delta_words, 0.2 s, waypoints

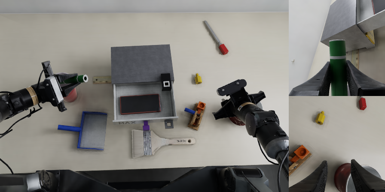R 310 723 271, 4 81 58, 89 -29 35, 39. L -219 683 322, 71 41 58, 21 65 -73, 24. Camera 848, 2 93 36, 100 -2 0

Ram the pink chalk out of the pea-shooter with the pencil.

R right 22 up 11 near 36 tipnear 4 ccw 4 tipright 9 close 3 L right 0 tipaway 0 close 12
